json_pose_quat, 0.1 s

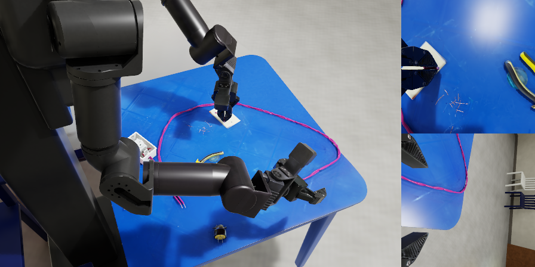R 484 -341 159, 79 22 -58, 26 -97 -1, 103. L 399 65 41, 3 -1 -100, -85 53 -3, 4. Camera -17 -745 1040, 23 59 -77, 93 -36 0
{"right": {"position": [0.484, -0.341, 0.159], "rotation": [0.063, -0.881, -0.116, -0.455], "gripper": 0.103}, "left": {"position": [0.399, 0.065, 0.041], "rotation": [0.009, -0.487, 0.873, -0.011], "gripper": 0.004}}

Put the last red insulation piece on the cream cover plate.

{"left": {"position": [0.411, 0.068, 0.042], "rotation": [0.015, -0.461, 0.887, -0.012], "gripper": 0.000}}
